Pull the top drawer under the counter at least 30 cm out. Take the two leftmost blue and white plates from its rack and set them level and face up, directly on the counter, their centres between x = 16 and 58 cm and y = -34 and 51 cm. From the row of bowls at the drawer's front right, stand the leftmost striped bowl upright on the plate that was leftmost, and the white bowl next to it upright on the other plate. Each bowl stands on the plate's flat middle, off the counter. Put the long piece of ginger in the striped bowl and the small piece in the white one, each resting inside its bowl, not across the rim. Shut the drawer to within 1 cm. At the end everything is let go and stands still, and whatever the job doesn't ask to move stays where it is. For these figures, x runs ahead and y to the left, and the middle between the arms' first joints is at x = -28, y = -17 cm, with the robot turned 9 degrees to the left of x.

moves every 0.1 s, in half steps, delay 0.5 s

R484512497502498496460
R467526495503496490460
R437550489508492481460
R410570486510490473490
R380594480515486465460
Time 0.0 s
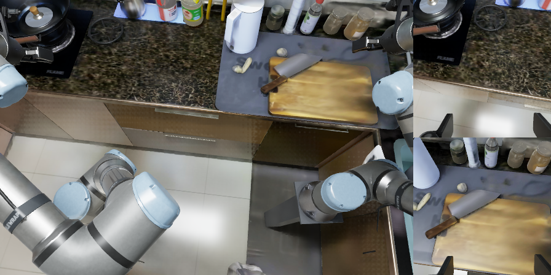C568 R619662392499587549600500502088 L375662379496588547600501506088

R358612478518484456465
R339624476522482452479
R329632475524480448481
R321634473526478448487
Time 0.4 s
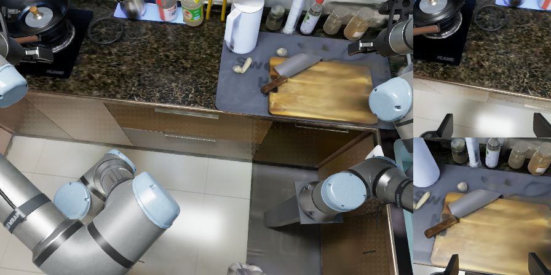C568 R614666391503587550600494504064 L375662379496588547600501506088

R319634471526476448500
R317636470525476446500
R317636470525476446500
R317638468523478446500
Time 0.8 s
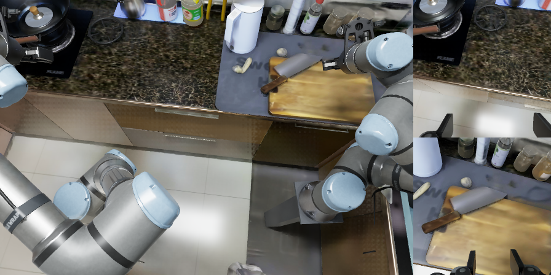C568 R599678389513583554597479509037 L375662379496588547600501506088

R317640468523478446500
R319640467523478446500
R319642469523478446500
R321644471523478446500
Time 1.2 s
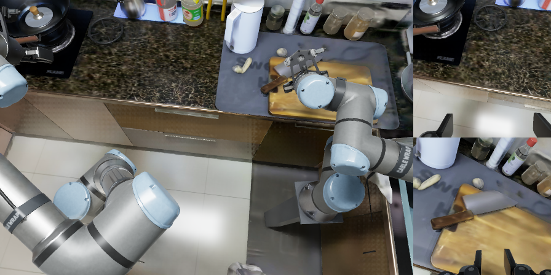C568 R577695386525573564589457514028 L375662379496588547600501506088

R319644473523478446500
R323648477521478446500
R326652481521478446500
R330656485521478446500
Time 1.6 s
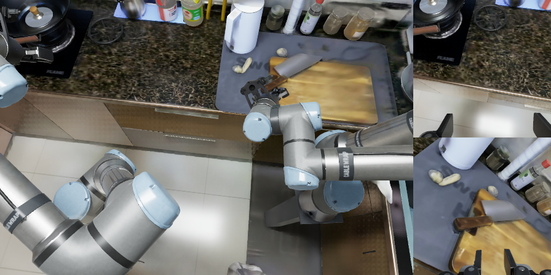C568 R553713382536558574573434516028 L375662379496588547600501506088

R334660488522478448500
R339662494522478448500
R343666497522480448500
R350668503522480448500
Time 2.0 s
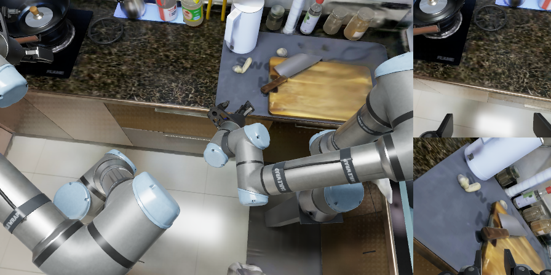C568 R531730379540542582554418515028 L375662379496588547600501506088

R354668507522480448500
R368658507520482452500
R380648510518482454500
R404620508515486465500
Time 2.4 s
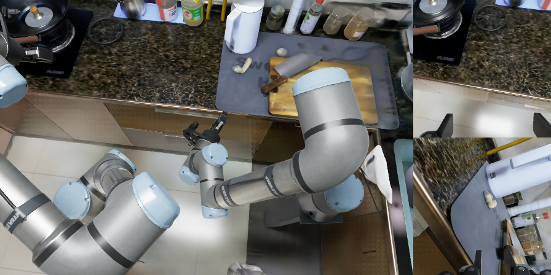C568 R511749378540525588534407511028 L375662379496588547600501506088

R424598507512488471500
R450566504506492481500
R470540503503496488500
R484522501501498494500
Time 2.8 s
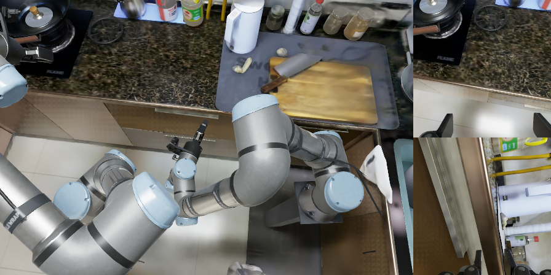C568 R494768379536509593513401505028 L375662379496588547600501506088

R492510501
R496506500
hold
hold
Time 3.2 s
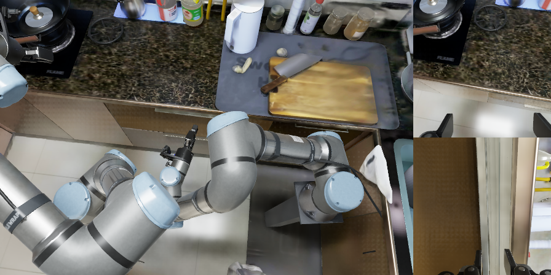C568 R486779379532501595501400501028 L375662379496588547600501506088

hold
hold
R504500520
R507500538
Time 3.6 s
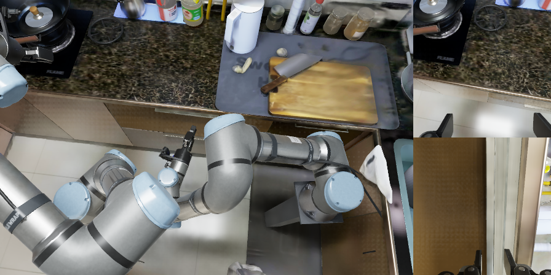C568 R485780379532500595500400500028 L375662379496588547600501506088

R513500559
R518500575
R519500577
R516500573
R511498563
R509498555
R505498540
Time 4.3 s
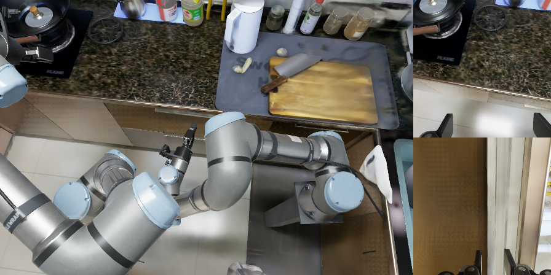C568 R486780384532500595500400500028 L375662379496588547600501506088

R502498526
R501498516
R501500508
hold
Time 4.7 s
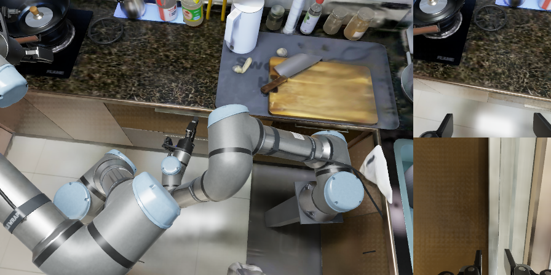C568 R488780393532500595500400500028 L375662379496588547600501506088

hold
hold
hold
hold
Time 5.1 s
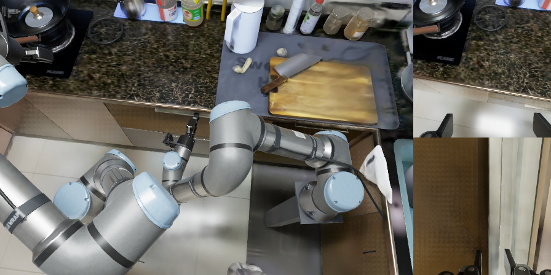C568 R488780396532500595500400500028 L375662379496588547600501506088

R500500498500500500494
R500500496500500500494
R500500496500500500489
R500500498500500500489
R500500498500500500487
R500500498500500500490
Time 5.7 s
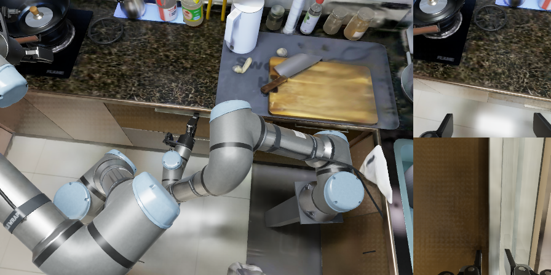C568 R488780396532500595500400500028 L375662379496588547600501506088

R500500498500500500488
R500500498500500500490
R500500500500500500488
R500500500500500500490
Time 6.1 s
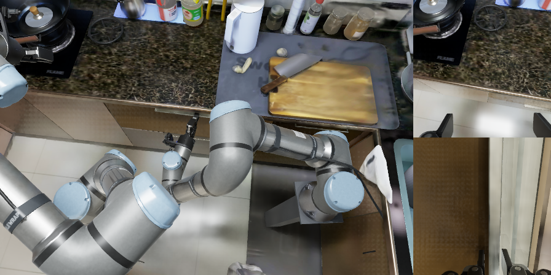C568 R488780396532500595500400500020 L375662379496588547600501506088

R500500500500500500490
R500500500500500500490
hold
hold
